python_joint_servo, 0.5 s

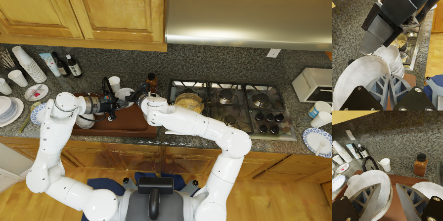R joints 37 -68 -1 -95 162 15 -59, 523 129 386, 74 42 -52, 34 -91 -26, 25. L joints 2 -20 -43 -96 -37 46 -76, 472 168 353, 47 -68 -56, -88 -36 -31, 2. Camera -81 -24 1113, 56 -1 -83, 2 -100 2
right.servo_j([0.651, -1.195, -0.024, -1.655, 2.819, 0.253, -1.025])
right.gripper.move(0.025)
left.servo_j([0.032, -0.349, -0.756, -1.671, -0.648, 0.804, -1.325])
left.gripper.move(0.002)

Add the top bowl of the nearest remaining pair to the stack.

right.servo_j([0.627, -1.212, -0.025, -1.638, 2.784, 0.253, -1.003])
right.gripper.move(0.026)
left.servo_j([0.025, -0.357, -0.756, -1.669, -0.648, 0.807, -1.326])
left.gripper.move(0.000)
